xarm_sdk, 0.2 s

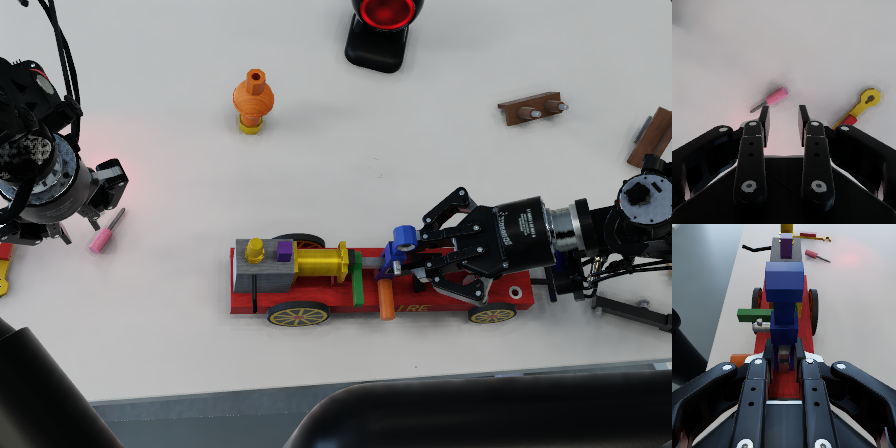R 313 -35 99, 1 87 -50, 100 0 1, 21. L 361 315 96, 10 -9 -99, -41 90 -12, 29. Camera 3 197 883, 41 -18 -89, -9 -98 16
right.set_servo_cartesian([313.5, -35.3, 99.5, 178.7, -59.9, 91.1])
right.set_gripper_position(199)
left.set_servo_cartesian([361.1, 314.8, 95.5, -172.9, 3.1, -155.0])
left.set_gripper_position(287)

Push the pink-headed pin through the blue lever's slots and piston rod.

right.set_gripper_position(0)
left.set_servo_cartesian([372.4, 308.3, 97.4, -177.9, 1.8, -177.3])
left.set_gripper_position(301)
